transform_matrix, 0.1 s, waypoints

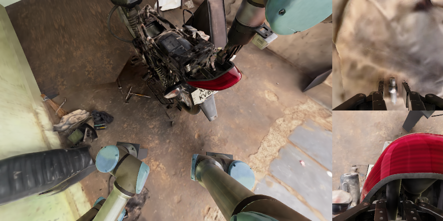R 443 -182 841, 0 0 -100, -67 74 0, 20. L -506 375 32, 0 0 -100, 34 -94 0, 32. Camera 77 3 1220, 32 8 -94, 11 -99 -5
right matrix: -0.739 -0.674 0.003 0.443 -0.674 0.739 -0.004 -0.182 0.000 -0.005 -1.000 0.841; gripper: 0.020
left matrix: 0.939 0.345 -0.001 -0.506 0.345 -0.939 0.002 0.375 0.000 -0.003 -1.000 0.032; gripper: 0.032

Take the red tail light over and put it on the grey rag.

right matrix: -0.736 -0.677 0.005 0.423 -0.677 0.736 0.002 -0.184 -0.006 -0.002 -1.000 0.891; gripper: 0.000
left matrix: 0.941 0.339 -0.001 -0.506 0.339 -0.941 -0.003 0.375 -0.002 0.003 -1.000 0.082; gripper: 0.033
